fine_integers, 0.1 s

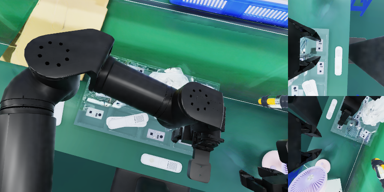R 215 -222 134, 16 7 -98, 37 -93 0, 49. L 263 -34 49, -14 0 -99, -2 100 1, 63. Camera 210 111 692, 27 6 -96, 25 -97 1
21473,-22194,13415,-30399,-5890,-2640,4889,26265,-3447,4864,267,-29971,-71,6347

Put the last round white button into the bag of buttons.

21474,-22190,13417,-30390,-5903,-2645,4912,23906,-1378,5885,127,-29979,90,4334
